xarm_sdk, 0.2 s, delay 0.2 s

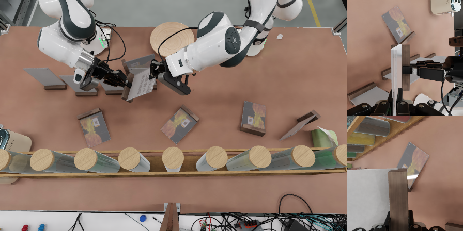R 448 -193 295, 13 69 -71, -13 -69 -71, 24. L 471 -68 404, -13 -69 -71, -13 -70 70, 7. Camera 874 19 1046, -35 0 -94, -1 100 0
right.set_servo_cartesian([448.0, -193.2, 295.3, -135.0, 0.1, -10.8])
right.set_gripper_position(228)
left.set_servo_cartesian([470.7, -67.9, 403.8, 135.4, -0.3, -10.6])
left.set_gripper_position(69)

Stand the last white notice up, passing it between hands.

right.set_servo_cartesian([447.1, -193.6, 293.3, -135.0, 0.2, -11.0])
right.set_gripper_position(457)
left.set_servo_cartesian([471.3, -68.4, 401.9, 135.8, -0.2, -10.9])
left.set_gripper_position(0)
